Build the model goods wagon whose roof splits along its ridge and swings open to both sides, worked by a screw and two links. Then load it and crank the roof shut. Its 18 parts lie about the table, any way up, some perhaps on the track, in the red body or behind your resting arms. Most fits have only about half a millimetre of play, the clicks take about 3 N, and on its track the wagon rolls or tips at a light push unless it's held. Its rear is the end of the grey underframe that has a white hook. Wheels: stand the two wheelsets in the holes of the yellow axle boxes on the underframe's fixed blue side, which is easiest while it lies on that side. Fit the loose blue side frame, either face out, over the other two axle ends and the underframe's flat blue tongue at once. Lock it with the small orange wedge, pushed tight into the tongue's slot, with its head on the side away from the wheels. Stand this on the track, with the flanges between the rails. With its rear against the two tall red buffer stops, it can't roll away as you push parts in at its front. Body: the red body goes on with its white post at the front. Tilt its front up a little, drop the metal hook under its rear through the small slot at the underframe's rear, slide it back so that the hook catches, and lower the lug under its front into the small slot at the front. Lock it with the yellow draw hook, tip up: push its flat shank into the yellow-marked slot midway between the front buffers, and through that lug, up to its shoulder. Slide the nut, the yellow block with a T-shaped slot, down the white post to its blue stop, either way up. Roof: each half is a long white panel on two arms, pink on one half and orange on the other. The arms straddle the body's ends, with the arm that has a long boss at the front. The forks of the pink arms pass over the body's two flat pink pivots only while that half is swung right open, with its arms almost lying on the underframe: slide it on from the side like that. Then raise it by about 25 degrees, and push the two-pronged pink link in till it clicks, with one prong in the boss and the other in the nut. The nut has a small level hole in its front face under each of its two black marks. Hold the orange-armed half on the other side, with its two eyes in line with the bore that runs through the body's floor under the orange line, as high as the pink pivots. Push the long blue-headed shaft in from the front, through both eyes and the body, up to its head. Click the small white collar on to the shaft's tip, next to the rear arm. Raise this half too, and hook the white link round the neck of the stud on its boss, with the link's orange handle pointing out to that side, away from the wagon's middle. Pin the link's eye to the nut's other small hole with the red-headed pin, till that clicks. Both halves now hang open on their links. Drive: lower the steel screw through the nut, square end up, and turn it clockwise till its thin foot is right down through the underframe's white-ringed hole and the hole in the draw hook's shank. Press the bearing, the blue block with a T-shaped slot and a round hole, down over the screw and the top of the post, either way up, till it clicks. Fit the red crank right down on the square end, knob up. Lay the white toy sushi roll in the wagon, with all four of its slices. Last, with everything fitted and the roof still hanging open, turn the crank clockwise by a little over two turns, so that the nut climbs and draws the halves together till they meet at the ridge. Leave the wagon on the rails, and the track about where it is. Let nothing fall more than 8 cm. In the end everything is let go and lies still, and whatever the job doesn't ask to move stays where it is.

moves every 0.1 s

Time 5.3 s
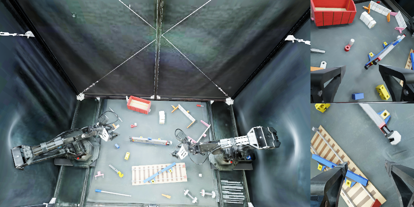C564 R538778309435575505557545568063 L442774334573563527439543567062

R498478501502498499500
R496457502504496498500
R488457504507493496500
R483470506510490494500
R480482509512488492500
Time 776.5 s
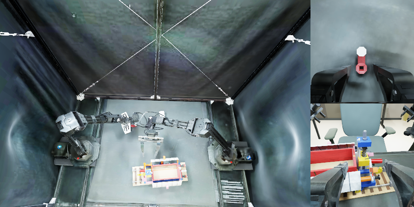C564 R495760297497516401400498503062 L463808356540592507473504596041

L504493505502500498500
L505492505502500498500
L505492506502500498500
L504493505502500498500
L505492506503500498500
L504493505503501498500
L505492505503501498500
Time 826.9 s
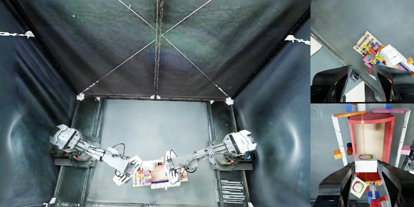C564 R528760274492600505504506400035 L473743265502600502433502426039

R515501496 L494496496
R515501495500500498490 L495497496
R514501496 L495497497
R512500497 L494496497
R511501496500501498490 L494497496
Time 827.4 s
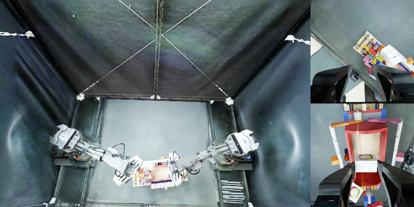C564 R532760271494600505505505400035 L473743265502600502433502426039

R511502496 L494497496
R510502497 L495496496
R508501499 L494497496
R505501501 L494496496
R503502502 L495497496
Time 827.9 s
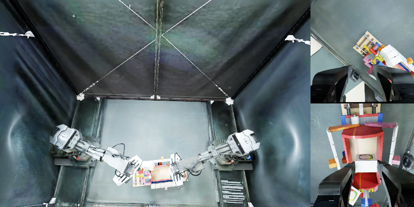C564 R534760270495600505505505400035 L473743265502600502433502426039

R501502503 L495495496
R501502503 L494496497
R501502503 L494496496
R501502503 L495497496
R501502502 L495497496
R501502503 L495497496
R501501503 L495497496
R501502503 L494497496
R502502502 L494496497
R501501503 L495497496
R502502503 L495498497
R501502503 L495498497
R501501502 L495497497
R501502502 L495497496
R502502502 L495498496
R501502503 L495498496
R501502503 L495498497
R501501503 L496498497
R501502503 L496497497
R501501502 L496498497
R502502502 L495498496
R502502503 L495498496
R501502503 L495498496501523500513
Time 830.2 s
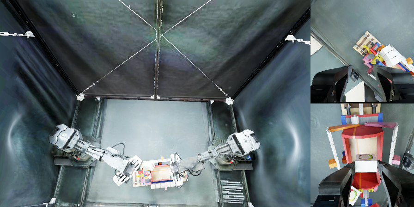C564 R534760270494600505505505400035 L473743265502600501430502428042

R501502503 L495498496502546500513
R501502503 L496498496502560499508
R502502502 L498498497502562499500
R502502503 L499497496501562499500
R501501502 L499498496502562499500
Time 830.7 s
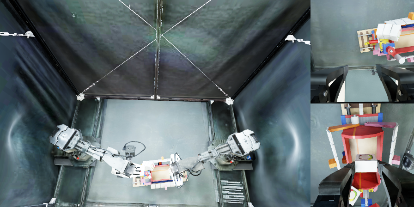C564 R534760270494600505505505400035 L470743267503600500401503513052

R502502502 L500498497502562499500
R502502502 L500499497502562499500
R501502502 L500499497502562499500
R502502502 L500498497502561498500
R502502502 L500498496502561498500
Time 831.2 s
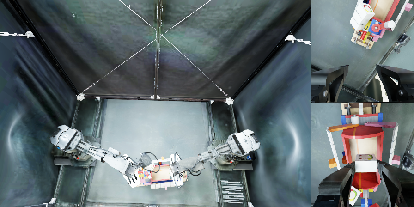C564 R534760270494600505505505400035 L471743270503600498457503590052

R501501502 L500497495502562498500
R502502502 L502499505494542496500
R502502502 L503501514487523495500
R501502502 L505503525482509493500
R501501502 L506503529481505491500
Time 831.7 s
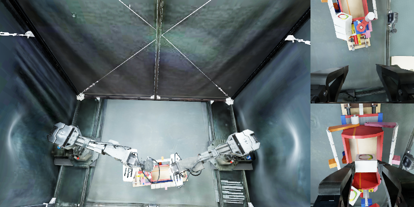C564 R534760270494600505505505400035 L474745276505598482508518598052

R502502502 L507505526482504490500
R502502502 L508506522482504488500
R501501502 L509508520483503486500
R501502503 L510509519484502485500
R501501502 L512511516485502483500
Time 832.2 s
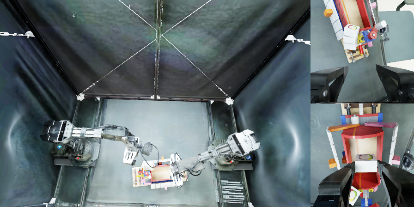C564 R534760270494600505505505400035 L478751288521588457519539590052

R501501502 L513512514486501482500
R501502502 L514513511489500481500
R502502503 L515515509491500481500
R502502502 L510508503494500487500
R501502502 L509508499495499490500
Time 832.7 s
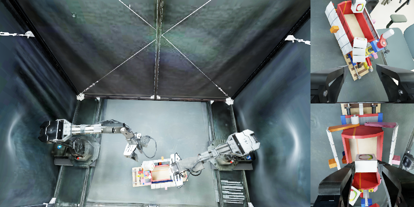C564 R534760270494600505505505400035 L484758293540574446531545584052

R502502502 L509509496497500491500
R502502502 L510510496497501492500
R501501502 L509510497497500494500
R502502502 L505509497498500497500
R502502502 L504508497
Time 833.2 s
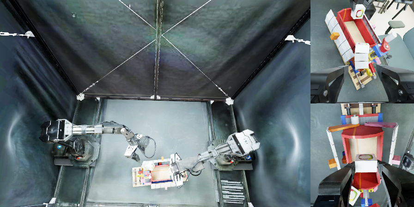C564 R534760270494600505505505400035 L487761293547568444536543583052

R501502502 L504507495498501500500
R501502503 L505508494
R501501502 L505508493498502501500
R502502502 L505507493
R502502502 L504503493
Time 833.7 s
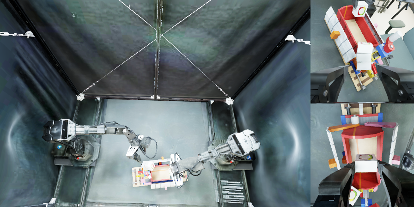C564 R534760270494600505505505400035 L488765292546568443536544582052

R502502502 L503500494
R501501502 L502499493
R501501502 L502499493
R502502502 L502499494
R501501502 L502498493
R501501502 L501498493
R501502502 L501498493
R502502502 L502498493
R502502502 L502498494
R501501502 L501498494
R501501502 L502498494
R501501502 L502498494
R502502502 L501498493
R501501502 L501499493
R501502502 L502498494
R502502502 L505501491
R501501502 L508505488
R502502502 L508506487
